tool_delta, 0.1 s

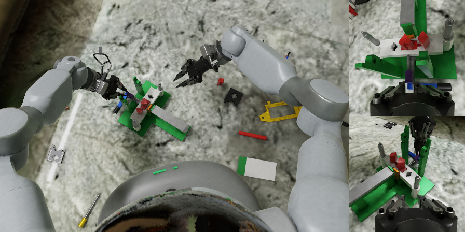R 7 1114 402, -64 75 -19, -29 0 96, 26. L -190 1176 384, 44 89 7, -47 30 -83, 13. Camera 1261, 0 97 24, 100 0 0

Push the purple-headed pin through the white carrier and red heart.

R500500500500500500499 L502500501500501500487
